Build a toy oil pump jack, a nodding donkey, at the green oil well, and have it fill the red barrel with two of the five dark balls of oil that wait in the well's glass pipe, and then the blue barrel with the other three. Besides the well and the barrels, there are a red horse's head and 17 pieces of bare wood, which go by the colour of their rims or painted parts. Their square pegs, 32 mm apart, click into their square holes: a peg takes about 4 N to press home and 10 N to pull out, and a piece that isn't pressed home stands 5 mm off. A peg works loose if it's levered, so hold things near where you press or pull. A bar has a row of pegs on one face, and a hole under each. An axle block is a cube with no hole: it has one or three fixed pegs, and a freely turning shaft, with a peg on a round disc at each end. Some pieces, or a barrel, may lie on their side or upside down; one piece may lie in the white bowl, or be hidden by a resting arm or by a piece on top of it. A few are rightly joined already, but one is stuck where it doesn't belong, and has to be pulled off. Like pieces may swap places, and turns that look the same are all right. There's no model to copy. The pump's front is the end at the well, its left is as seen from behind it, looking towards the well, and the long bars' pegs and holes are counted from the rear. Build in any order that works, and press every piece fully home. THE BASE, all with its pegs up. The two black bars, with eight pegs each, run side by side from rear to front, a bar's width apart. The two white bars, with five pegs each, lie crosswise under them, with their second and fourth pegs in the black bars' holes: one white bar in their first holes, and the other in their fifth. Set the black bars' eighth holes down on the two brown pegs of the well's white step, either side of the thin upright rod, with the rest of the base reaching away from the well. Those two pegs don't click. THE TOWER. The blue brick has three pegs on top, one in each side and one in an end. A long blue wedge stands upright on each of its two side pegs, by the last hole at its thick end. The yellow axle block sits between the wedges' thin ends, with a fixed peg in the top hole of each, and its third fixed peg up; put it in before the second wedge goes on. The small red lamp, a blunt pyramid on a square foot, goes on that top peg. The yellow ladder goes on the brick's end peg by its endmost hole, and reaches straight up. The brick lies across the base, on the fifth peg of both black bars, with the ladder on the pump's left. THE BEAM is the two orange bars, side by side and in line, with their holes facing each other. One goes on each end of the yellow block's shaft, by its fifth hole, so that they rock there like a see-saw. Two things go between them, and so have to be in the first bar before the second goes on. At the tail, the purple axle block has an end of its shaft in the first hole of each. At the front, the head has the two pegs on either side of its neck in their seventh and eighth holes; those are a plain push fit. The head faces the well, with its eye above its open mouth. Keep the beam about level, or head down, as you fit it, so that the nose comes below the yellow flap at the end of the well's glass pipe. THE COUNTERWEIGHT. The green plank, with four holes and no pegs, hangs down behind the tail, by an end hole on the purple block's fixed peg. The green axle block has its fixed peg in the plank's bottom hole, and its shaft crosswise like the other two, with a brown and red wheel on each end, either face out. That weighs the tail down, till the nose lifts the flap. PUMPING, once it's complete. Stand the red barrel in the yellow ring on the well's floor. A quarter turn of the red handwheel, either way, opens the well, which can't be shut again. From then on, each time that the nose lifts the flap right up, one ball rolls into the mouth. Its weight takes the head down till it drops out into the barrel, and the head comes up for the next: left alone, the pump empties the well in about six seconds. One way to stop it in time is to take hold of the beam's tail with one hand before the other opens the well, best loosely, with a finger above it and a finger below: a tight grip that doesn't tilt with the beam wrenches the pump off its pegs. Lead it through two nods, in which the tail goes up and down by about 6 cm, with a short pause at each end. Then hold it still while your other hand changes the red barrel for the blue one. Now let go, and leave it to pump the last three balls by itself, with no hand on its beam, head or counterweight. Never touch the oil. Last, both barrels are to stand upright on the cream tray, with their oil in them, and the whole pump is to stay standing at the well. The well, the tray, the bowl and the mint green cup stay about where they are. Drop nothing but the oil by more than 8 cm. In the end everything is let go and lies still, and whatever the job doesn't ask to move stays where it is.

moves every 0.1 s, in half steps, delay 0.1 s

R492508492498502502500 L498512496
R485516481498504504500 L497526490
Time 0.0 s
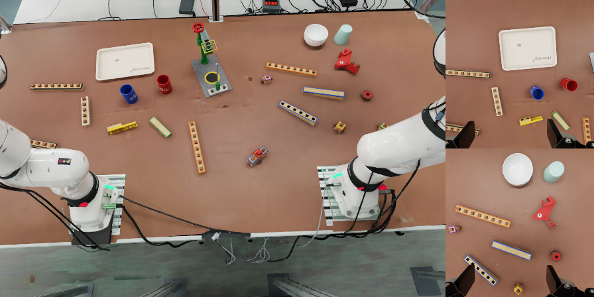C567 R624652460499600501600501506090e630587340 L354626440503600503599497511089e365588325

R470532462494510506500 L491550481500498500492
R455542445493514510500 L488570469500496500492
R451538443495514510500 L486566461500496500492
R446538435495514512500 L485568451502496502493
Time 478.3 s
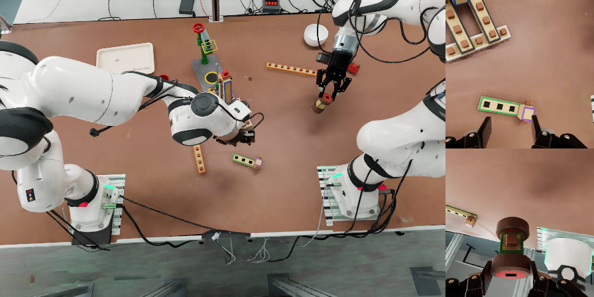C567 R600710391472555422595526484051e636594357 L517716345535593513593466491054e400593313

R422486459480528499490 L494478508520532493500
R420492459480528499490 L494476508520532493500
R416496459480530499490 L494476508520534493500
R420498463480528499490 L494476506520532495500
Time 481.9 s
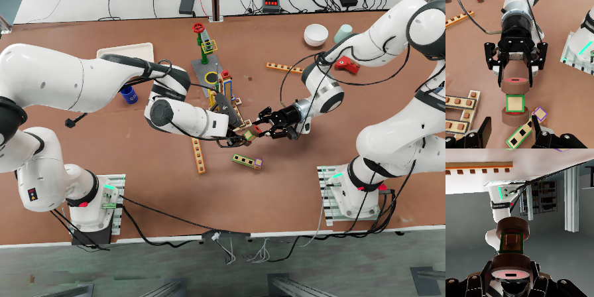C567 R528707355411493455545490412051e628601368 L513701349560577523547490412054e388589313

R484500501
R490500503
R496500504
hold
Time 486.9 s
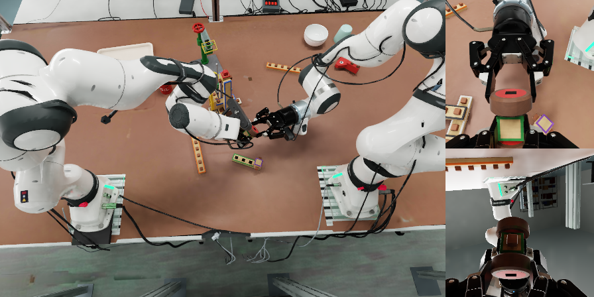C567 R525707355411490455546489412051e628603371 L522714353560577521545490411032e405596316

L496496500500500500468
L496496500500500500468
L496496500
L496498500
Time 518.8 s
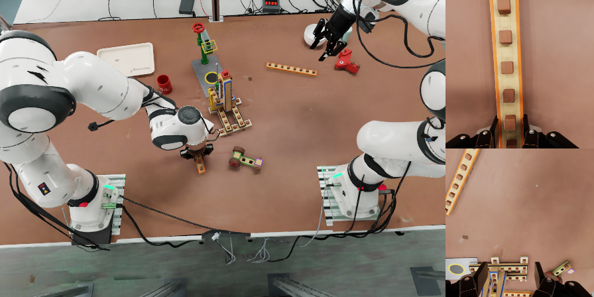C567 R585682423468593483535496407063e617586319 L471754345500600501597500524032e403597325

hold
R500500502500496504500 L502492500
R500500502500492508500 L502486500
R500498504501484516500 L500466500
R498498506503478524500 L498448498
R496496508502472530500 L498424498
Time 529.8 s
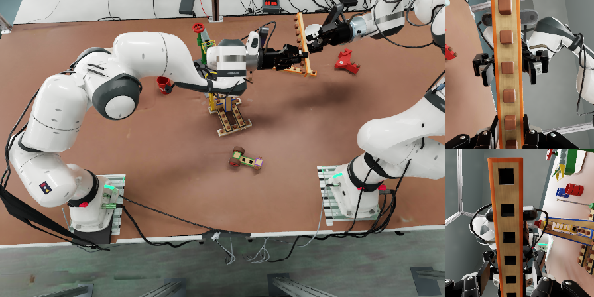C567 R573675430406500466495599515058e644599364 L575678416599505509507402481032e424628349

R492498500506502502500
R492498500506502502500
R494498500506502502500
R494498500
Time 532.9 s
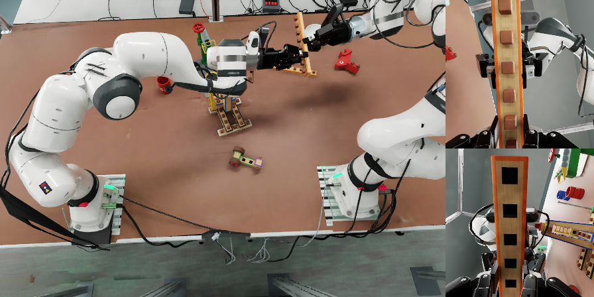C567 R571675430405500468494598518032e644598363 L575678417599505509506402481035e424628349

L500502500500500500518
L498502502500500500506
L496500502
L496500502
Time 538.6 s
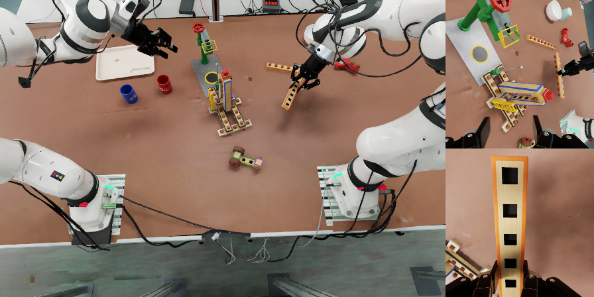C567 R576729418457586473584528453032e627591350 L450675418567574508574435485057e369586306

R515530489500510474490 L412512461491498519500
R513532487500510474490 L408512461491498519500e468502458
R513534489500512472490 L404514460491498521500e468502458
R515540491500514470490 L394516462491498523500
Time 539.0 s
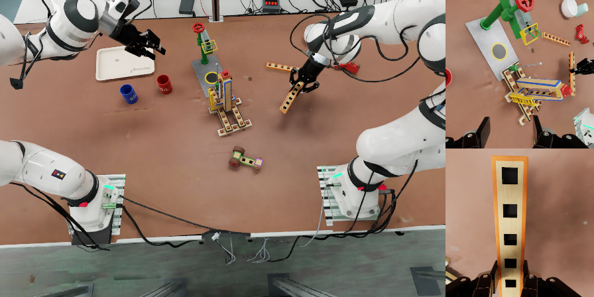C567 R577734416466591476583517447032e625591350 L438677418560580507580441485057e367585304

R508534492499510476490 L418512461493498518500
R506536492501510478490 L418512459493498520500
R508540494501510478490 L410516459493498522500
R510548495501512478490 L396516460491496523500
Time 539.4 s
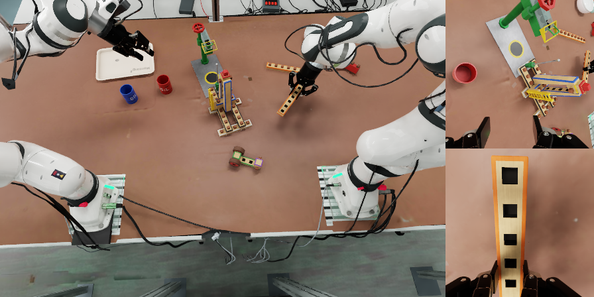C567 R578737415474594479581509441032e624591350 L427679417553584507584448485057e365586302

R506542496499508482490 L414512463491496518500
R506544500499506486490 L418510463493496518500
R506542504499504490490 L426510462493496518500
R506544506498502492490 L428512460493498518500
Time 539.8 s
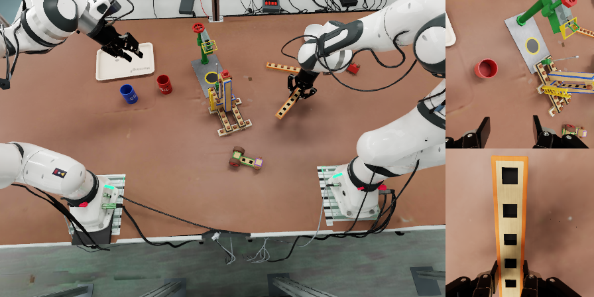C567 R578741413480596481578503437032e623591351 L416681417547588506588454486057e365586301

R506542504498502492490 L434510460493496516500
R504538504498500492490 L442508461493496514500
R502538504498500494490 L448506461493496514500
R502536504 L454506461493498512500
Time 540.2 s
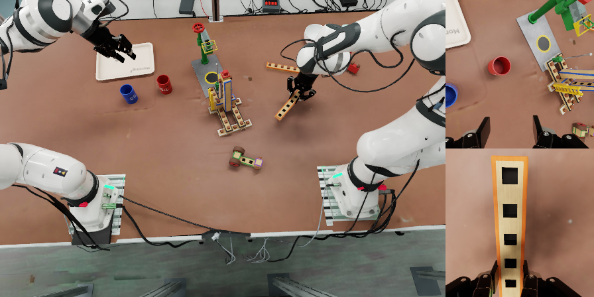C567 R579744413482596481577502436032e623592353 L409682417543590506590458486057e364586300

R502536506 L458506461493496512500
R504538506 L460506464493496512500
R504536506 L462504464493496512500
R502534506 L468502462493496510500
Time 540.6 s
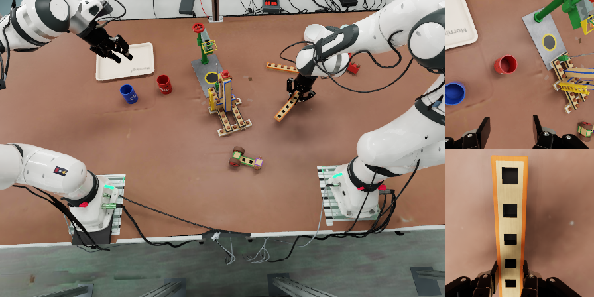C567 R579746413482597481577502436032e622593355 L405683417540591506591461486057e364586300

R500534506 L474502462494496508500
R500530506 L478500463494496508500
R500526506 L478500463494496508500
R500524506 L478500463494496508500
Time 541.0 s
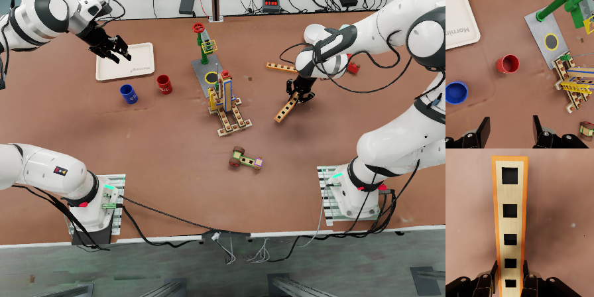C567 R579748413482596481577501436032e622594357 L404683417540592505591461486057e364586299

R502522508 L478500465494496508500
R498518508 L482500469496498506500
R496514508 L487500477
R496508506 L495500488
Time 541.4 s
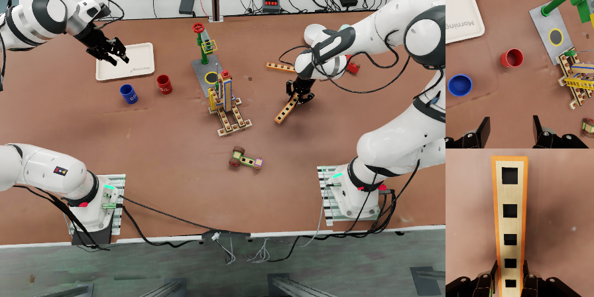C567 R579750413484597480577500436032e622595359 L402683413537593503592464488057e363586297

R498502504 L498502496
hold
R502494500 L502502506
R502494498 L502502506
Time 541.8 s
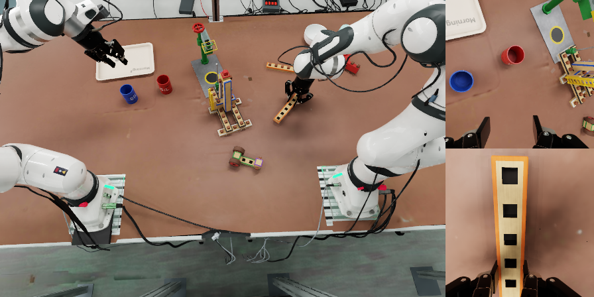C567 R578751414484597480577500436032e622596361 L402683412537593504593464489057e363586295

R502494496 L502502506
R502494496 L502502506
R502494496 L502502506
R502494496 L502502506
R502494496 L502502506
R502494496 L502502506
R502494496500500498514 L502502506
R502494496500500498514 L502502506
R502494496500500500514 L502502506
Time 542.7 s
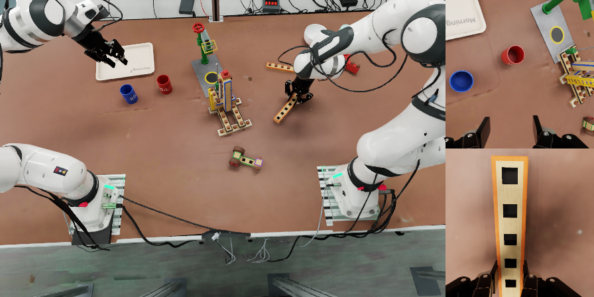C567 R578751414484597480577500436034e622596361 L402683412537593503593464489057e363586295

R502496496500500500510 L502502506
R504496494 L502502506
R504498494 L502502504
R502500494
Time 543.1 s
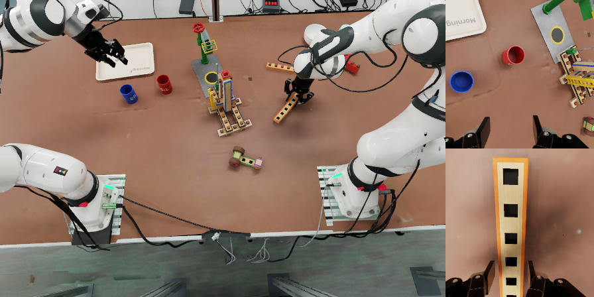C567 R579751414484597481577500436045e622596360 L402683412537593503593464489057e363586296

hold
hold
hold
hold
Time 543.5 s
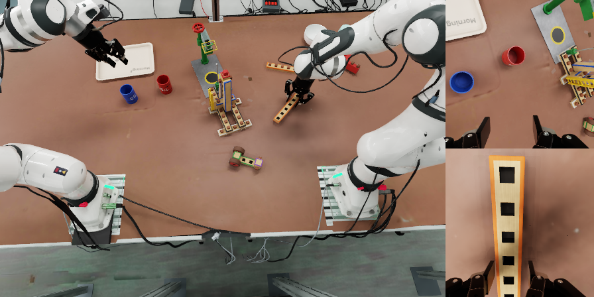C567 R579751414484597480577499436045e622595359 L402683412536593503593464489057e363586296

R500494504
R502486506
R503468510
R507452516
R513436523500498502500
R518428529500496502500
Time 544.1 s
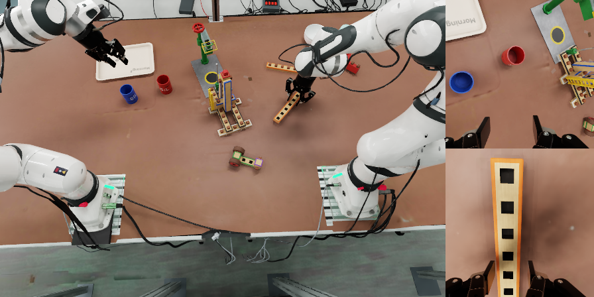C567 R580747414485597480577499437045e622594357 L402683412536593503593464489057e363586296

R534436538502486502500
R547448547504478502500
R567470556504466500500
R579486561504458498500
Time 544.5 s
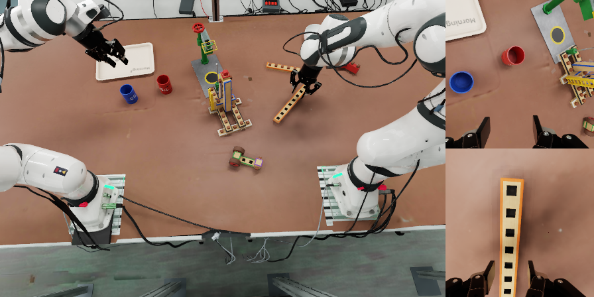C567 R584737418486597480581499441045e624591350 L402683412536593503593464489057e363586296

R565498552502464498500
R565504554500462498500
R565508558500458498500
R553512555498464500500
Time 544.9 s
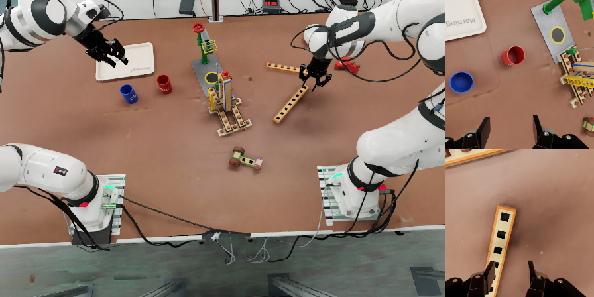C567 R595734424492598480590499457045e626591350 L402683412536593503593464489057e363586296

R559518562498462500500
R566522566496458500500
R557524559496464500500
R560524564496462500500
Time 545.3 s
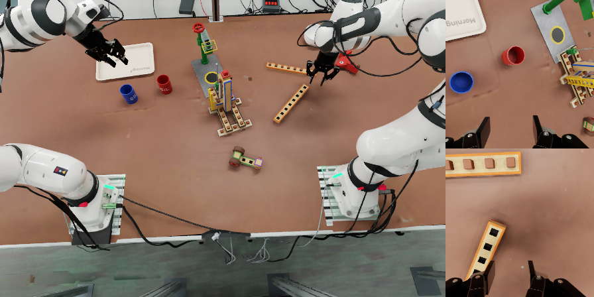C567 R604732429497598479597497474045e627592352 L402683412536593503593464489057e363586296

R566524568496458500500
R557524559496462500500
R562524564494462500500
R568524566494458500500
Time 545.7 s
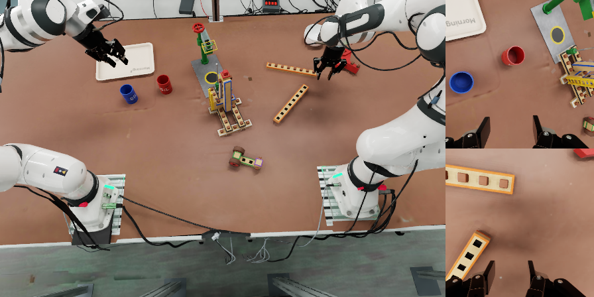C567 R613732436502598479600496492045e629593356 L402683412536593503593464488057e363586296

R559524560494464500500
R564524564492462500500
R570524566492458500500
R559526562492462500500
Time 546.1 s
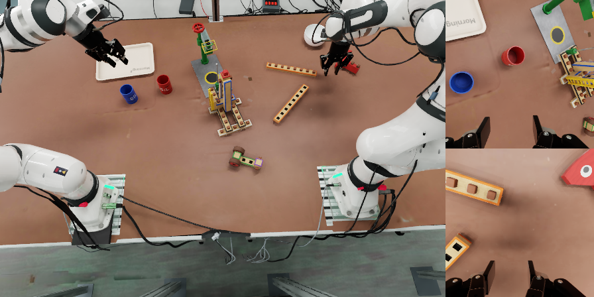C567 R623731442507597478599495511045e631595360 L402683412536593503593464488057e363586296

R564526566492462500500
R570528568490458499500
R561528560492464502500
R566528564490462501500
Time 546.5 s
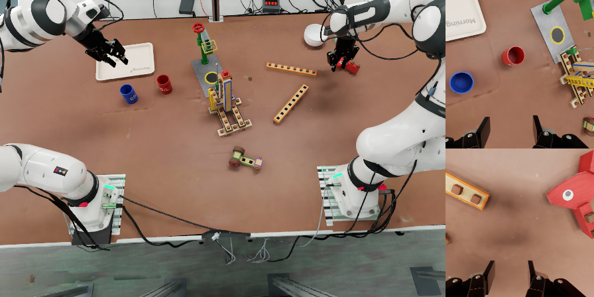C567 R632730448513597477596494529045e633598364 L402683412536593503593464488057e363586296

R574528566490458499500
R565528560490464499500
R566528564490462499500
R566530564488462499500
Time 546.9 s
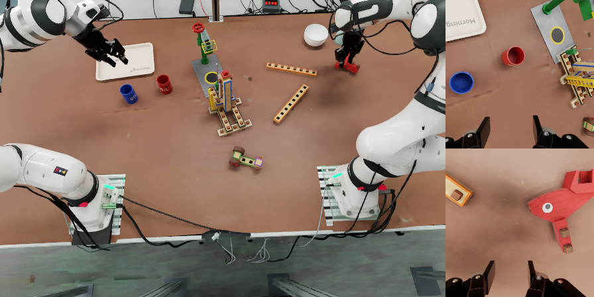C567 R641729454517596477589495546045e635601368 L402683412536593503593464488057e363586296

R563530560488464499500
R559532558490468501500
R551532551490472501500
R545532545492476502500
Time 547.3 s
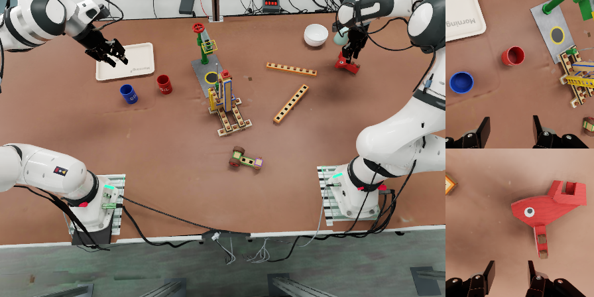C567 R649729460522595476580496559045e637604372 L402683412536593503593464488057e363586296

R540532540492480500500
R534532536494482500500
R526532532494486500500
R524532529494486502500
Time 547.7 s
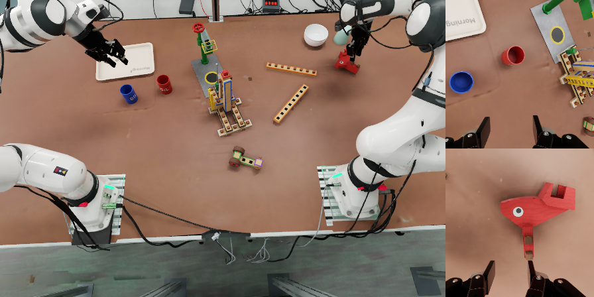C567 R654729463524594476575497566045e638606375 L402683412536593503593464488057e363586296

R526532530494486502500
R528532530494486500500
R528532530494488500500
R523532525494490500500
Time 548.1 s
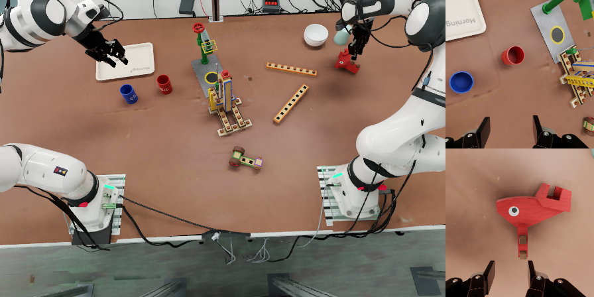C567 R656729465525594476572498569045e639607376 L402683412536593503593464488057e363586296

R517534523496492502500
R515534521496494502500
R515534519496494502500
R513532519496494502500
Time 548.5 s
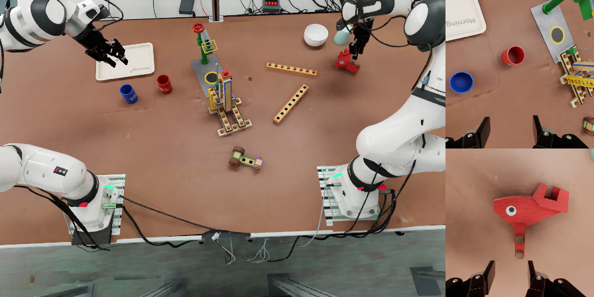C567 R657729465526594476571499570045e639608377 L402683412536593503593464488057e363586296

R513532517496494502500
R511532515
R505528510
R502518506
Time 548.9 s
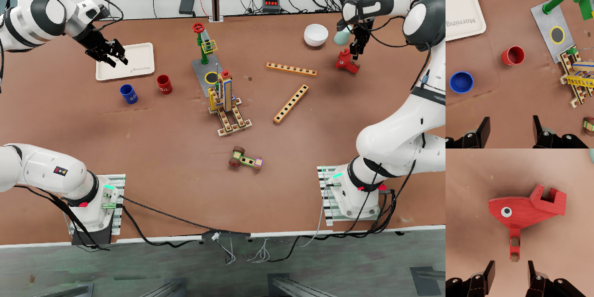C567 R658731467526593475570500572045e640610378 L402683412536593503593464488057e363586296

R496506502
R494496500
R496490498
R498490496
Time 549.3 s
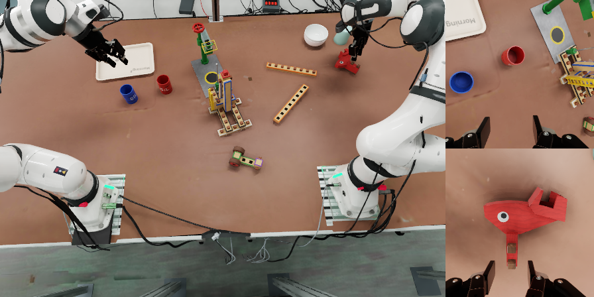C567 R658734468526593475569501572045e640613380 L402683412536593503593464488057e363586296

R500492494
R500494492
R500494492
R500494492
R500494494
R500496492
R498498492
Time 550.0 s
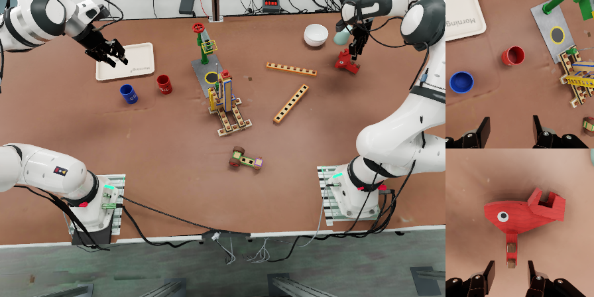C567 R658733468526593475569501572045e640612380 L402683412536593503593464488057e363586296

R498500494
hold
hold
hold
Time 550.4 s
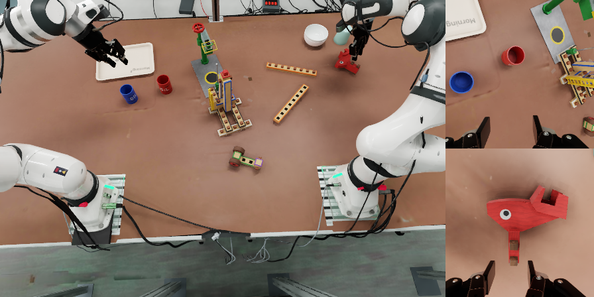C567 R658732467526593474569501572045e640612380 L402683412536593503593464488057e363586296

hold
R500502504
R500502504
R500502504
R500502504
R500502504
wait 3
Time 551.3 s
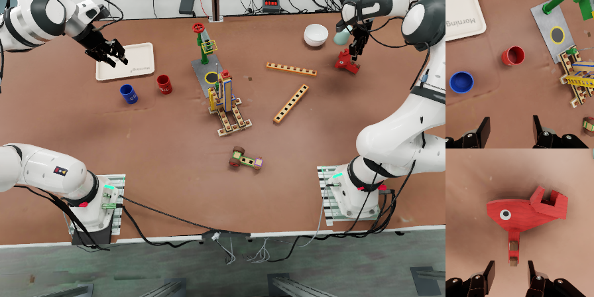C567 R658733468526593475569501572045e640612380 L402683412536593503593464488057e363586296

hold
R502508498
R504514496
R508528492
R513540491
R517548489
R519552491
